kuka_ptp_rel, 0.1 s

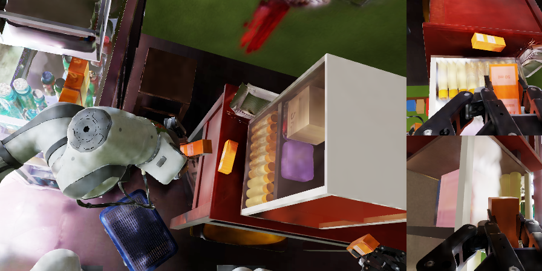R joints -21 -83 -40 -144 16 84 -73, 136 -438 968, 65 55 -52, -67 74 -6, 24. L joints -85 -58 37 -130 19 118 31, 353 43 1002, 17 -62 -76, 98 12 13, 30. Camera 129 216 1751, 33 -26 -91, 1 -96 27

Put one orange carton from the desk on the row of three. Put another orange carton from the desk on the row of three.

R: PTP_REL {A1 -0.34, A2 0.57, A3 1.99, A4 0.05, A5 1.46, A6 -1.12, A7 0.04}
R: GRIP(0.0)
L: PTP_REL {A1 -0.95, A2 0.68, A3 1.02, A4 3.25, A5 -0.70, A6 -3.11, A7 1.66}
L: GRIP(0.1)
